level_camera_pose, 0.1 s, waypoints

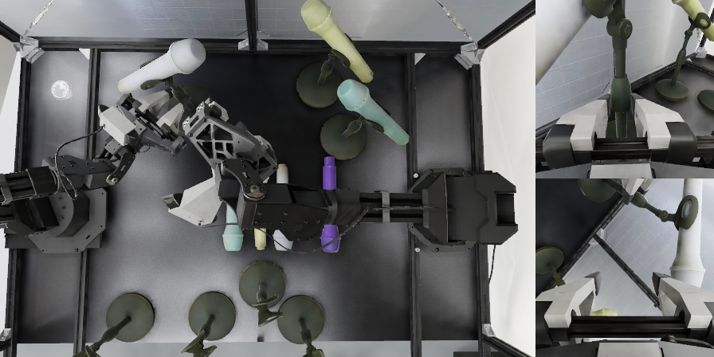R -65 593 149, -23 68 70, -67 -63 39, 64. L -171 735 232, 63 14 76, 77 -3 -64, 24. Camera 927, 1 100 8, 100 -1 0
R484648287477568570433437539064 L457684308563514576577497436024

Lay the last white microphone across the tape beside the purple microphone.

R482652290478567571433437540065 L466684305554512583584497446000
